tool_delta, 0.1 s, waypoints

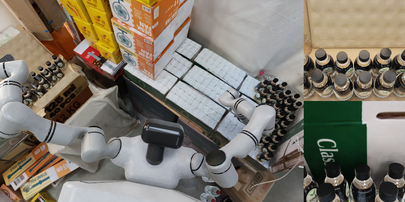R 581 994 213, 66 57 -48, -59 0 -81, 57. L -588 834 438, -33 90 29, 64 -2 77, 25. Camera 1073, 0 92 39, 100 0 0

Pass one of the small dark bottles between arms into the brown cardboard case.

R500500513501500499501 L489505523498500500476
